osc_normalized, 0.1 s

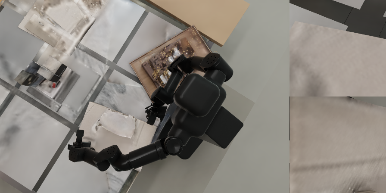R 141 202 73, -8 63 -77, 98 18 4, 0. L 490 644 76, 30 19 -94, -84 -42 -35, 0. Camera 203 180 1386, 5 -9 -99, -84 -54 1

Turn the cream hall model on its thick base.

[-0.015, 0.001, -0.004, 0.000, 0.000, 0.000, 1.00, 0.028, -0.033, 0.000, -0.003, -0.001, -0.024, 1.00]
